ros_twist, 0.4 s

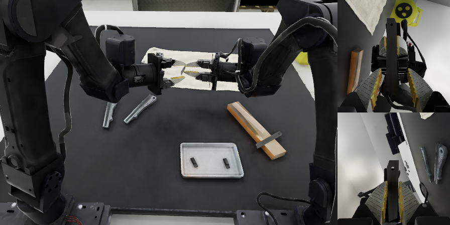R 414 -14 128, 17 98 -6, -33 1 -94, 12. L 372 8 147, 48 -86 -19, 33 -2 94, 33. Camera -185 19 509, 73 3 -69, 4 -100 0

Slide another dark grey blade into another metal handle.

right_twist: {linear: {x: 0.000, y: 0.000, z: 0.000}, angular: {x: 0.00, y: 0.00, z: 0.01}}
right_gripper: {position: 0.009}
left_twist: {linear: {x: 0.002, y: 0.000, z: -0.006}, angular: {x: 0.00, y: 0.00, z: 0.00}}
left_gripper: {position: 0.032}
